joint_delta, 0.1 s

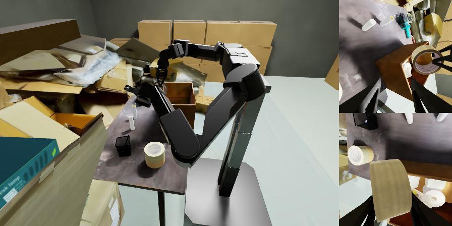R joints -85 36 78 -117 -114 -71 62, 407 -91 342, 11 31 -94, 15 -94 -29, 48. L joints 56 -45 -48 111 112 40 -58, 440 113 350, 20 -74 -64, -25 -67 70, 46. Camera 216 869 793, 11 -82 -56, -99 -14 0

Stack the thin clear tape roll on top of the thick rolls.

R519455475536510505493457 L496508498496496505507501
